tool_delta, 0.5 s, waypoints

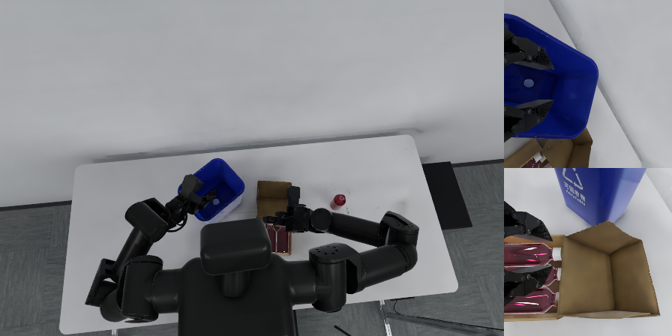R 72 1375 273, -40 91 12, 91 41 -6, 40. L -184 1237 376, 35 74 57, 85 0 -53, 52. Camera 1512, 0 94 35, 100 0 0

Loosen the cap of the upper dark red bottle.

R491501573500499497499 L500500500500500500501
